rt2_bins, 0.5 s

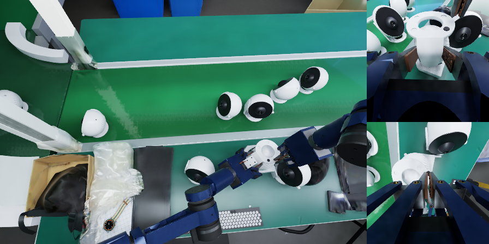R 487 -332 169, -3 3 -100, -96 -27 2, 3. L 500 -268 119, 35 -70 -63, -89 -46 1, 44. Camera 367 1 780, 40 -2 -92, -3 -100 1

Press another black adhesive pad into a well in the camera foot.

0 135 126 128 127 130 128 253 128 128 128 128 128 128 125
